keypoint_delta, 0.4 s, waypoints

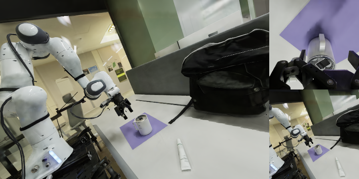R -155 285 670, 22 97 -12, 37 3 93, 88. Camera 419, -8 19 98, 92 38 0

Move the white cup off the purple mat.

R495499494500502503508496500
